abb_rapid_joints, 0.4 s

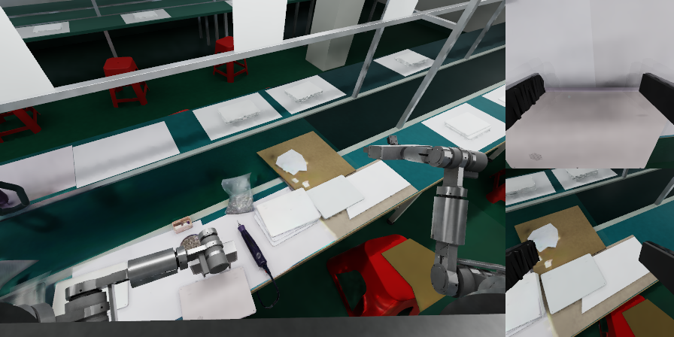R joints 118 -65 -70 -94 11 79 -9, 723 -521 372, 76 -1 -65, 0 -100 2, 96. L joints 63 97 -33 -51 -17 80 -85, 392 113 31, 0 0 -100, 31 -95 0, 96. Torso joints 252. Base. Camera 60 -2 1017, 66 -3 -75, -2 -100 2
T_ROB_R: MoveAbsJ [118.0,-65.3,-69.5,-94.4,11.3,79.0,-8.7], vmax, fine, tool0;
T_ROB_R: g_MoveTo 96.0;
T_ROB_L: MoveAbsJ [62.8,97.1,-32.8,-51.4,-17.0,80.4,-85.5], vmax, fine, tool0;
T_ROB_L: g_MoveTo 95.7;
Set_torso [252.0];
Set_base [0.0,0.0,0.0];

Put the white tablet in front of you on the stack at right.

T_ROB_L: MoveAbsJ [62.8,95.9,-33.7,-56.2,-17.0,84.2,-85.5], vmax, fine, tool0;
Set_base [-0.1,-0.1,0.0];
